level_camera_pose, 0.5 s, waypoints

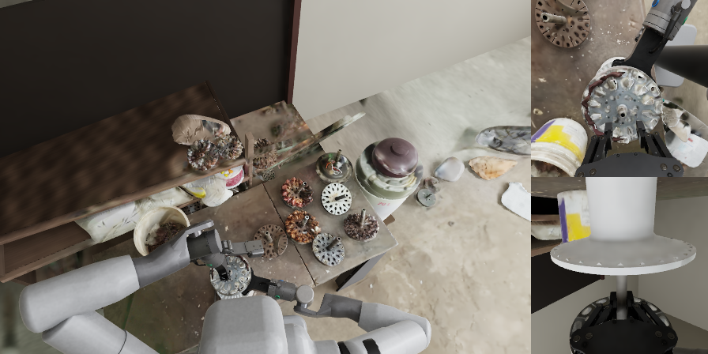R -128 1114 244, -96 12 26, -26 0 -97, 12. L -131 1003 243, 12 99 0, 25 -3 -97, 33. Camera 1276, -1 87 50, 100 1 0
R468778311404512526474500403012 L467751311512599500525497403033

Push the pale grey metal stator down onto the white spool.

R468785311404513526474500403000 L469761311503600497525496403032
